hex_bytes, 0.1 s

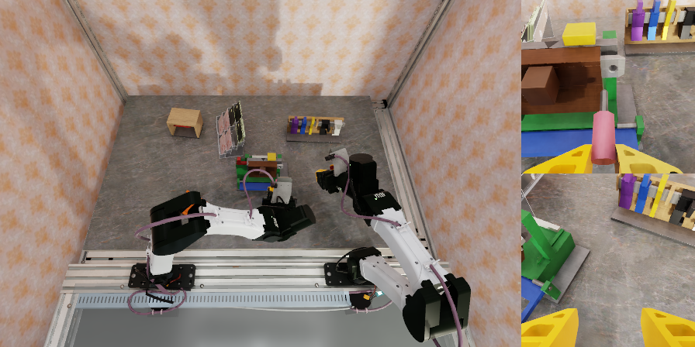R 218 776 453, -33 59 74, 92 0 40, 41. L 63 827 412, 1 37 93, 100 5 -3, 14. Camera 953, 1 87 49, 100 -1 0

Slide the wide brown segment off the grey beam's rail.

7EC82B7C57427EC86C92E89277275D7D47C883FE32
